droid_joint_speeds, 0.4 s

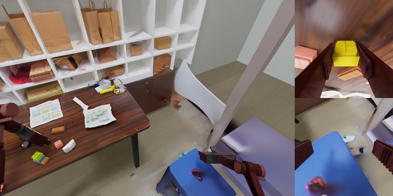R joints 118 -78 -86 -78 18 52 -7, 610 -390 -154, 61 2 -79, -1 -100 -4, 92. L joints 34 87 -102 -83 -5 109 -145, 589 535 22, 23 -11 -97, 43 90 0, 31. Base. Camera 182 1 692, 75 -1 -66, -1 -100 1

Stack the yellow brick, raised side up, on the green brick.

[0.00, 0.00, 0.00, 0.00, 0.00, 0.00, 0.00, 0.00, -0.05, 0.00, 0.00, -0.03, 0.00, 0.08, -0.01, 0.72, 0.000, 0.000, 0.000]
